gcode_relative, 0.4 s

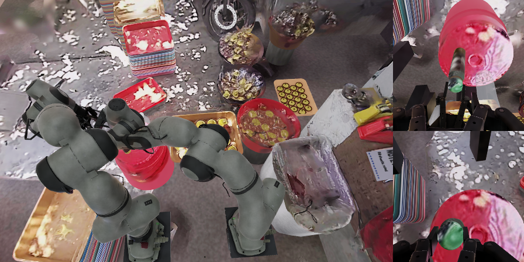R 459 401 634, 12 30 -95, 96 -26 4, 38. L 471 474 721, -4 -43 -90, 100 -9 0, 56. Camera -170 4 1715, 51 -3 -86, -7 -100 0

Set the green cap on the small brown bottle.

T1 G91 G1 X-0.2 Y-0.2 Z-1.4 A-0.2 B0.0 C-0.1 S0.5
T2 G91 G1 X0.0 Y0.0 Z0.0 A0.0 B0.0 C0.0 S56.7
